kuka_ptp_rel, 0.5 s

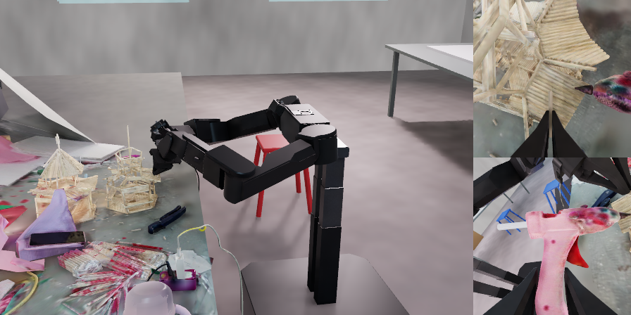R joints -66 31 59 -72 -127 43 80, 572 -66 145, -35 88 -33, 85 14 -51, 29. L joints 83 -32 -75 89 73 -5 -66, 663 68 130, 44 -40 -81, -83 -52 -20, 3. Torso joints 180. Base. Camera 689 1888 840, -16 -93 -34, -99 17 0

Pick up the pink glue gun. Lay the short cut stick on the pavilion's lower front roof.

R: PTP_REL {A1 -0.02, A2 0.00, A3 0.00, A4 0.00, A5 -0.08, A6 0.00, A7 0.00}
R: GRIP(0.0)
L: PTP_REL {A1 -0.29, A2 1.00, A3 -0.52, A4 -1.72, A5 -0.26, A6 -1.15, A7 0.40}
L: GRIP(0.0)
